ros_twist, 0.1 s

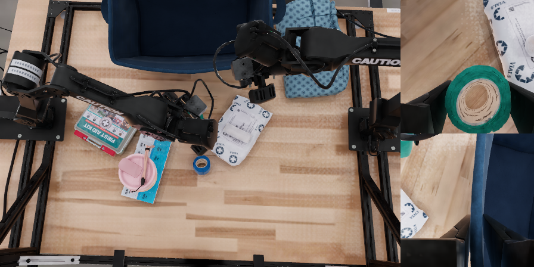R 98 -74 201, 34 49 -81, 83 25 50, 11. L -7 29 74, 39 -37 -85, -72 -70 -2, 50. Camera -299 5 1002, 27 1 -96, 4 -100 0

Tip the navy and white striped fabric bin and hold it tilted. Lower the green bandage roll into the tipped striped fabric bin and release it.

right_twist: {linear: {x: -0.015, y: -0.002, z: -0.007}, angular: {x: 0.01, y: -0.07, z: 0.02}}
right_gripper: {position: 0.000}
left_twist: {linear: {x: -0.018, y: 0.001, z: 0.005}, angular: {x: 0.00, y: 0.00, z: 0.00}}
left_gripper: {position: 0.009}
